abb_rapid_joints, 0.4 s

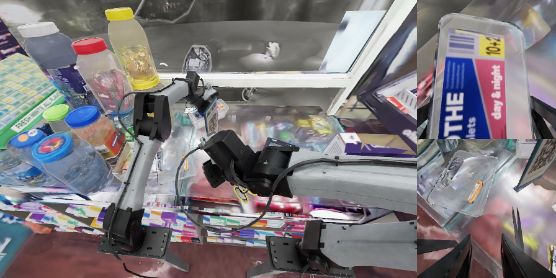R joints 63 70 42 -19 17 16, 196 28 147, 56 46 -69, 64 -77 1, 35. L joints -10 151 139 -48 28 33, 590 60 65, 35 -54 -77, -79 -61 6, 97. Camera -81 -4 559, 68 9 -72, 8 -100 -4
T_ROB_R: MoveAbsJ [63.5,69.7,42.2,-18.5,17.4,16.2], vmax, fine, tool0;
T_ROB_R: g_MoveTo 34.7;
T_ROB_L: MoveAbsJ [-10.4,151.4,138.7,-47.5,27.6,33.2], vmax, fine, tool0;
T_ROB_L: g_MoveTo 96.7;

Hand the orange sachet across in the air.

T_ROB_R: g_MoveTo 35.4;
T_ROB_L: MoveAbsJ [-9.2,133.0,117.4,-37.0,25.7,28.9], vmax, fine, tool0;
T_ROB_L: g_MoveTo 97.9;
